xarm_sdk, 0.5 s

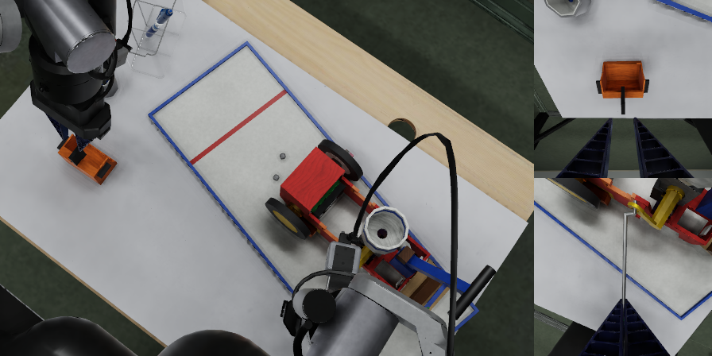R 242 -26 98, 10 15 -98, 42 -90 -10, 4. L 239 422 122, -26 -1 -97, 4 -100 0, 29. Camera 146 -2 1197, 19 14 -97, 59 -81 0
right.set_servo_cartesian([242.4, -25.7, 98.3, -174.3, -8.8, 23.8])
right.set_gripper_position(31)
left.set_servo_cartesian([239.2, 421.7, 121.9, -179.8, 15.0, 2.3])
left.set_gripper_position(236)

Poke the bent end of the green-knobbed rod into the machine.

right.set_servo_cartesian([250.1, -34.2, 105.1, -174.2, -6.2, 29.2])
right.set_gripper_position(0)
left.set_servo_cartesian([239.1, 421.5, 121.9, -179.9, 15.1, 2.2])
left.set_gripper_position(244)
